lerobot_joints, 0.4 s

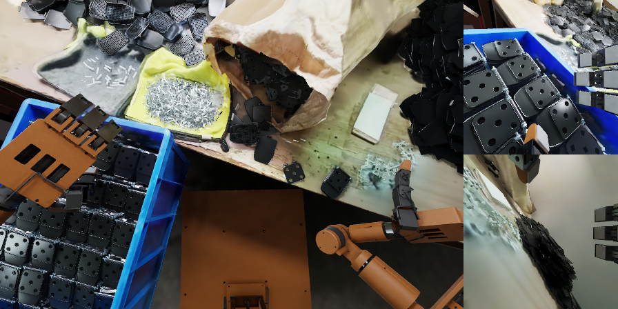R joints 99 -81 -140 -57 -113 129 150, 319 -437 103, 93 -1 -38, 2 100 1, 114, tips -129 -30 147, -227 -162 110, -204 -195 108, -177 -221 95. L joints -144 -6 13 114 -66 34 -143, 371 417 91, 10 46 -88, 98 9 16, 84, tips -131 50 136, -177 145 126, -147 169 124, -125 198 113. Camera 271 62 636, 17 -1 -98, -2 -100 1
{"right_j1.pos": 98.7, "right_j2.pos": -81.3, "right_j3.pos": -140.0, "right_j4.pos": -56.5, "right_j5.pos": -113.0, "right_j6.pos": 129.2, "right_j7.pos": 150.3, "right_grip.pos": 100, "right_thumb_x.pos": -128.9, "right_thumb_y.pos": -30.0, "right_thumb_z.pos": 147.2, "right_index_x.pos": -226.8, "right_index_y.pos": -162.5, "right_index_z.pos": 110.5, "right_middle_x.pos": -204.4, "right_middle_y.pos": -195.3, "right_middle_z.pos": 107.6, "right_ring_x.pos": -176.5, "right_ring_y.pos": -221.3, "right_ring_z.pos": 95.0, "left_j1.pos": -144.2, "left_j2.pos": -5.7, "left_j3.pos": 12.7, "left_j4.pos": 114.3, "left_j5.pos": -66.3, "left_j6.pos": 34.0, "left_j7.pos": -143.2, "left_grip.pos": 69, "left_thumb_x.pos": -131.5, "left_thumb_y.pos": 49.9, "left_thumb_z.pos": 136.4, "left_index_x.pos": -176.6, "left_index_y.pos": 145.5, "left_index_z.pos": 126.1, "left_middle_x.pos": -146.8, "left_middle_y.pos": 168.8, "left_middle_z.pos": 124.0, "left_ring_x.pos": -124.5, "left_ring_y.pos": 197.9, "left_ring_z.pos": 112.8}

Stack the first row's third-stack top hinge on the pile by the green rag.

{"right_j1.pos": 98.7, "right_j2.pos": -81.3, "right_j3.pos": -140.0, "right_j4.pos": -56.5, "right_j5.pos": -113.0, "right_j6.pos": 129.2, "right_j7.pos": 150.3, "right_grip.pos": 100, "right_thumb_x.pos": -128.9, "right_thumb_y.pos": -30.0, "right_thumb_z.pos": 147.2, "right_index_x.pos": -226.3, "right_index_y.pos": -162.2, "right_index_z.pos": 110.9, "right_middle_x.pos": -203.9, "right_middle_y.pos": -195.0, "right_middle_z.pos": 108.0, "right_ring_x.pos": -176.3, "right_ring_y.pos": -221.1, "right_ring_z.pos": 95.2, "left_j1.pos": -143.5, "left_j2.pos": -6.5, "left_j3.pos": 12.8, "left_j4.pos": 113.4, "left_j5.pos": -66.5, "left_j6.pos": 34.8, "left_j7.pos": -142.6, "left_grip.pos": 65, "left_thumb_x.pos": -131.5, "left_thumb_y.pos": 51.6, "left_thumb_z.pos": 135.3, "left_index_x.pos": -171.6, "left_index_y.pos": 141.1, "left_index_z.pos": 127.2, "left_middle_x.pos": -143.7, "left_middle_y.pos": 165.9, "left_middle_z.pos": 124.3, "left_ring_x.pos": -120.4, "left_ring_y.pos": 193.9, "left_ring_z.pos": 114.2}
